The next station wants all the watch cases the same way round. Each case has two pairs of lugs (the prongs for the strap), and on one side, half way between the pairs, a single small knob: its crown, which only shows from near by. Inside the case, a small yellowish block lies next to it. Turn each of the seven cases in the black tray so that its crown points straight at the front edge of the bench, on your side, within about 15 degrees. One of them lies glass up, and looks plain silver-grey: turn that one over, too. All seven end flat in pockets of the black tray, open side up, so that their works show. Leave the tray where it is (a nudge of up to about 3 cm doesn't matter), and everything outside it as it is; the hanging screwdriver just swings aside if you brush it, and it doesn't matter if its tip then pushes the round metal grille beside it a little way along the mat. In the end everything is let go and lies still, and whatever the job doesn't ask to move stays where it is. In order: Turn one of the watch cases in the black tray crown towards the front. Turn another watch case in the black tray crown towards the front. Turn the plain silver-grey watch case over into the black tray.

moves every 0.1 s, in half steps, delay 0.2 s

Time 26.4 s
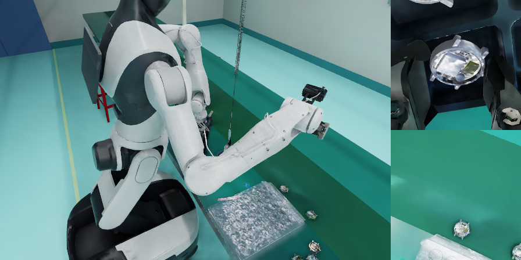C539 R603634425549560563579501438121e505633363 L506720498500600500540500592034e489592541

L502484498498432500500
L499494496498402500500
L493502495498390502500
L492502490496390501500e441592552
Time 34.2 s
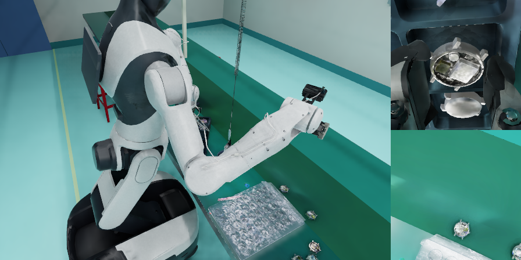C539 R603634425549560563579501438121e505633363 L489717517500600499405500531034e464605573

L501498506502610500500e570422450
L500496508504612501500e583410428
L507494516507614497500
L505496515505612497500
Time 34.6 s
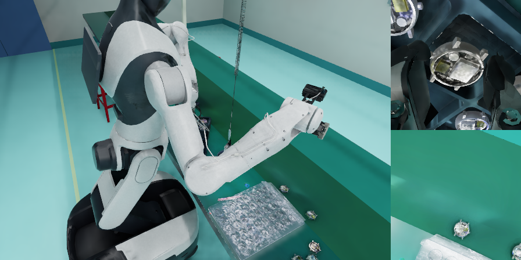C539 R603634425549560563579501438121e505633363 L490717516499600498458502591034e475594565

L502496511504612499500
L502496513504612499500
L502496511504566501500
L502498513504518501500e509486473
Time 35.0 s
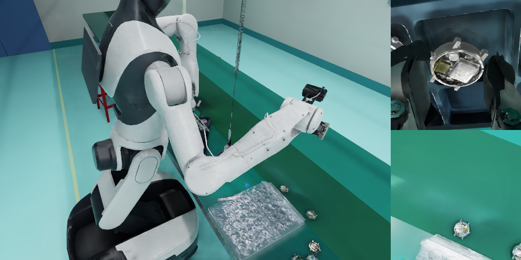C539 R603634425549560563579501438121e505633363 L492717515501600499538501592034e486582550

L503498505
L506498503
L506498501
L504498501
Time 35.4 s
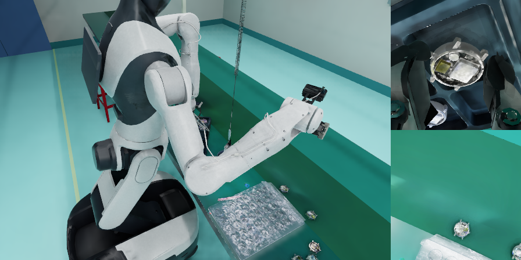C539 R603634425549560563579501438121e505633363 L492717516500600500555500584034e489578543

L504498501
hold
hold
hold
L500506500
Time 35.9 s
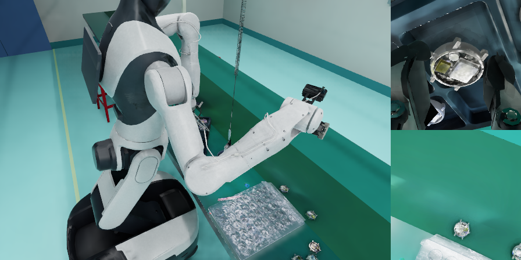C539 R603634425549560563579501438121e505633363 L492716516500600500555500584034e489578543

L500514500500502500500
L498520500
L496520499
L496516499
L498512500e495518513
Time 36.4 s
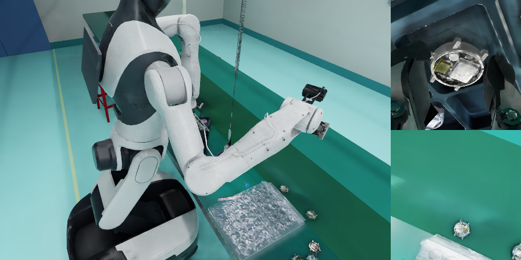C539 R603634425549560563579501438121e505633363 L493719516500600500555500583034e489580543

L498508500500500500514e495512513
L498504498500498500509
L499500496500500500505
L497500495
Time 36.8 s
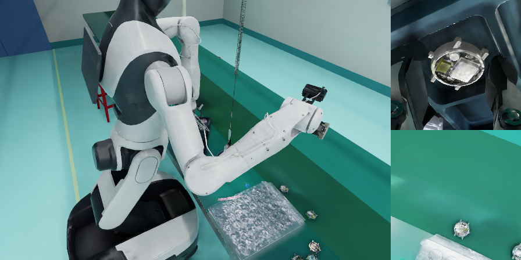C539 R603634425549560563579501438121e505633363 L493721517500600501555499583040e489582544

L497500495
L499500496
L499490496
L499478496
L499474494500484500500
L500478492500466500500
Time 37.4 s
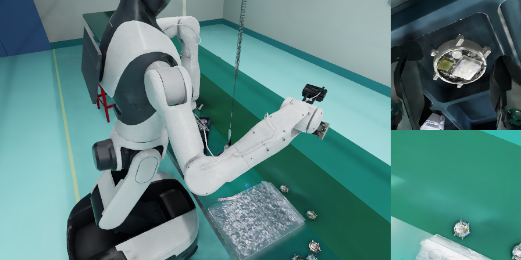C539 R603634425549560563579501438121e505633363 L492719516500600500555499583043e489582544

L497484475498462500500
L495488462498462500500
L490494455498462500500
L491496460498464500500
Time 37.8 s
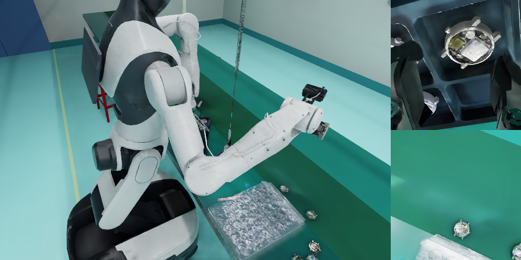C539 R603634425549560563579501438121e505633363 L492715513500600501536499593043e487581548

L491498472498478502500
L494500478498482502500
L495502481500480500500
L495502481500482500500
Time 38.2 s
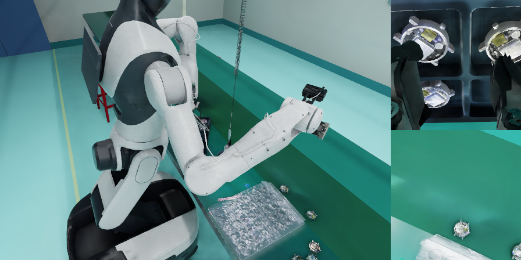C539 R603634425549560563579501438121e505633363 L491715507500600500515500599043e486586551

L497500483500484500500e503506493
L500500490500488500500e507498487
L502500490500486500500
L501502494502476500500
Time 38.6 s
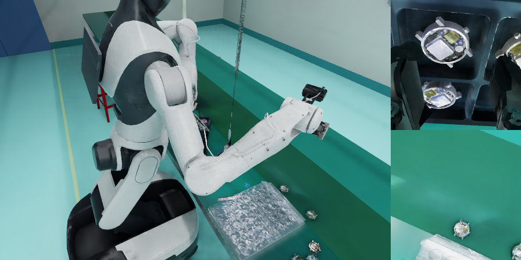C539 R603634425549560563579501438121e505633363 L489715503500600500502500600043e485589551

L498502487500474500500
L498502491498486500500e501504496
Le506492489
L503500507
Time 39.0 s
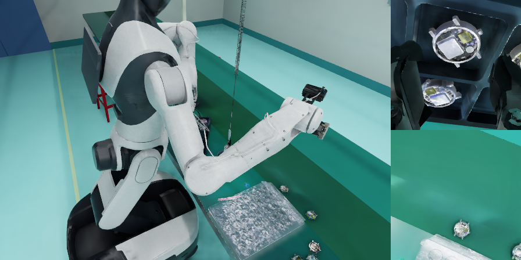C539 R603634425549560563579501438121e505633363 L489715501500600499487501599043e485591552

L501500506
L501500506
L501500506
hold
hold
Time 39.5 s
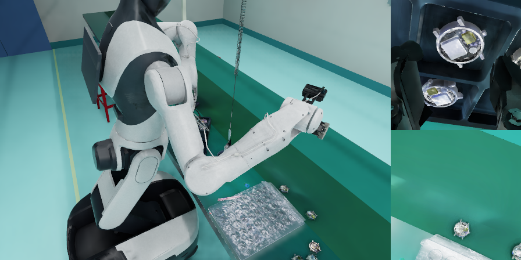C539 R603634425549560563579501438121e505633363 L489715501500600500488500599043e486591551

hold
L500516500
L500530500502502500500
L498524502
L498518500e508500479
L500518500e510500478
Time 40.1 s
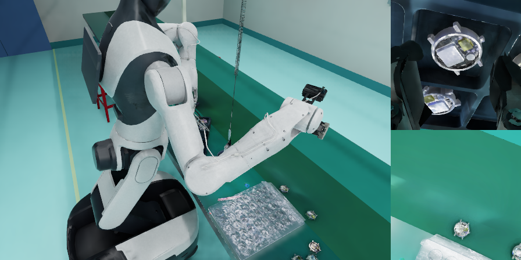C539 R603634425549560563579501438121e505633363 L489718502500600501489499599043e486592549

L504512503
L504508503
L500504500500500500487
L498504500500500500487
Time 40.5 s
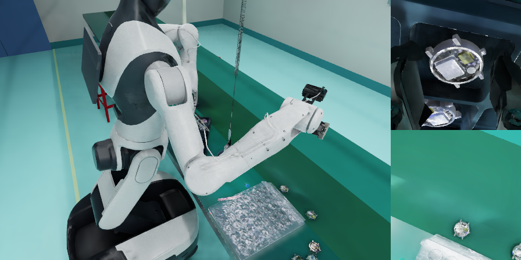C539 R603634425549560563579501438121e505633363 L489720502500600501489499599043e487593546

L498502498500500500492
hold
hold
hold
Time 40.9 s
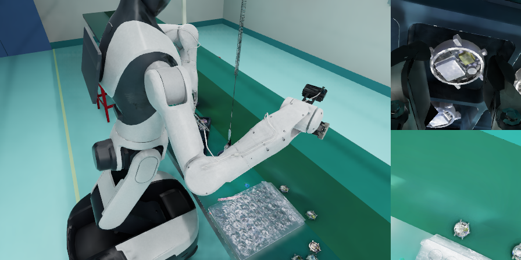C539 R603634425549560563579501438121e505633363 L489721502500600501489499599034e487593546

L498492498498500500506
L498482498
L502476500500484500500e499482508
L506476499500468500500e495488515
L506484499500442498500
L504492499500420498500
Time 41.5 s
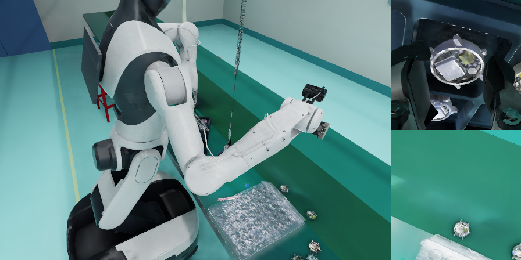C539 R603634425549560563579501438121e505633363 L488718502499600501481499598034e486592548

L495500493496412501500
L496500491496412501500e469542537
L499500496498412500500e472536527
L503498496498412498500
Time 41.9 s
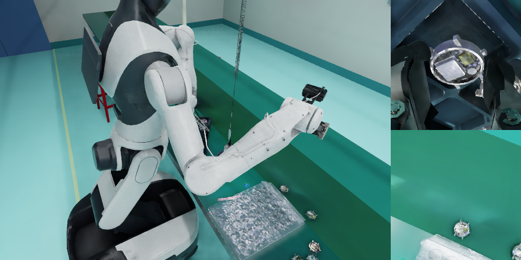C539 R603634425549560563579501438121e505633363 L488717503500600501431499572034e481598557

L501500496498412500500
L499500496498412502500
L501500496498448500500
L502500498498486500500
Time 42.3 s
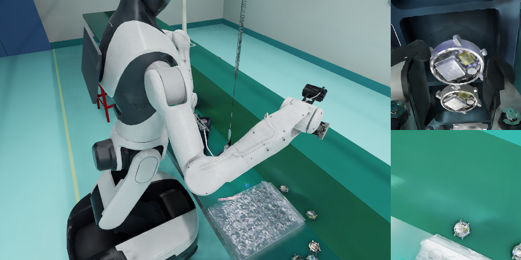C539 R603634425549560563579501438121e505633363 L486717502500600501401500516034e475605562

hold
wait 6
L502506500
L502512500
L498518500
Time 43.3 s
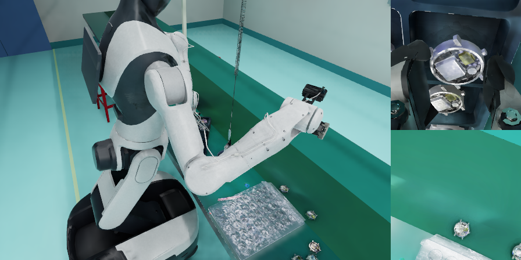C539 R603634425549560563579501438121e505633363 L486717502500600500400500502034e473608563

L496520499
L496516499
L496512499
L496508499502500500514
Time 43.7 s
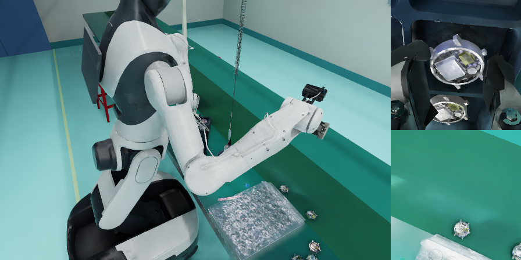C539 R603634425549560563579501438121e505633363 L487719502500600499400500502034e473610562

L496504501502500500509
L496502501500500500506
hold
L496502501
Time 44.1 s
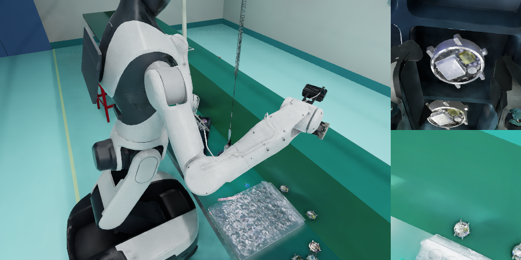C539 R603634425549560563579501438121e505633363 L487720502500600500400500502044e473610562

hold
L498490500
L498478500
L515472517500512500500
L530474534500526500500
